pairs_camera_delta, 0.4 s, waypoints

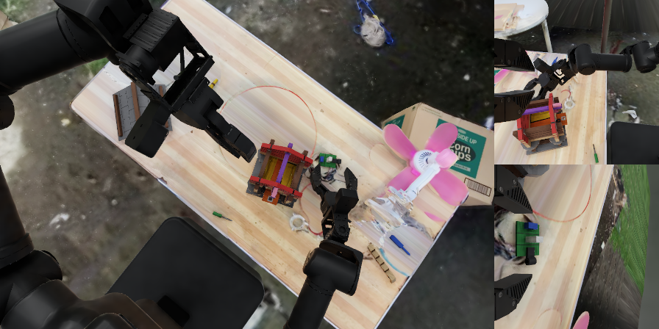R 277 10 963, 10 -74 66, 99 14 1, 86. L -7 -25 564, 54 49 69, -65 -28 71, 28. Camera 985, 0 -18 -98

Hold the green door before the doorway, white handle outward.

R: position x=+4 y=-28 z=+25 rotation rx=-0.5 ry=+0.2 rz=+0.0 grip=+1 | L: position x=+0 y=+0 z=+0 rotation rx=+0.0 ry=-0.1 rz=+0.1 grip=+1
